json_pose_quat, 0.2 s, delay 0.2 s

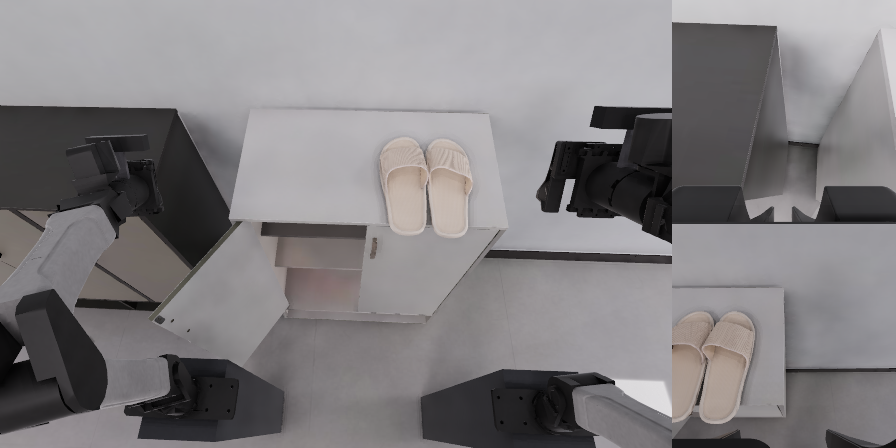R 298 -305 211, 74 0 -68, 0 -100 0, 73. L 357 432 60, 71 12 -70, 12 -99 -5, 15. Camera -33 37 736, 46 3 -89, 4 -100 -1
{"right": {"position": [0.298, -0.305, 0.211], "rotation": [0.000, 0.915, -0.002, 0.403], "gripper": 0.073}, "left": {"position": [0.357, 0.432, 0.060], "rotation": [0.046, -0.920, -0.044, -0.387], "gripper": 0.015}}

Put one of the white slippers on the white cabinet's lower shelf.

{"right": {"gripper": 0.074}, "left": {"position": [0.371, 0.369, 0.063], "rotation": [0.046, -0.916, -0.051, -0.396], "gripper": 0.014}}
